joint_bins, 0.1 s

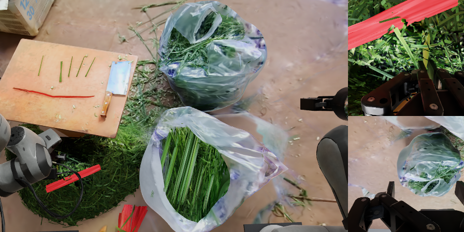R joints -3 -63 -7 -160 -2 126 -7, 351 -433 791, 48 2 -88, -2 100 1, 88. L joints 10 32 -7 -157 -20 189 25, 341 430 302, 0 0 -100, -1 100 0, 10. Camera 38 -48 1460, 39 -1 -92, -3 -100 -1

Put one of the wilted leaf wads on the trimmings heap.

128 128 128 128 128 128 128 255 128 127 128 128 128 127 127 82
